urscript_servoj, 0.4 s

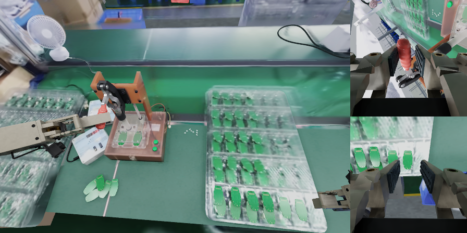R joints 165 -79 46 84 66 -129 -118, 408 -374 118, 0 0 -100, -7 -100 0, 31. L joints -124 -72 130 -117 -43 54 122, 540 149 264, 51 -81 -30, 32 50 -81, 25. Camera 362 -42 561, 54 8 -84, 6 -100 -5
servoj([2.8836, -1.3781, 0.8057, 1.4649, 1.1493, -2.2558, -2.0632]) # right
rq_move(150) # right
servoj([-2.1649, -1.2606, 2.2686, -2.0429, -0.7520, 0.9413, 2.1224]) # left
rq_move(172) # left

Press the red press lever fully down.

rq_move(153) # right
servoj([-2.1651, -1.2661, 2.2588, -2.0557, -0.7511, 0.9666, 2.0622]) # left
rq_move(145) # left
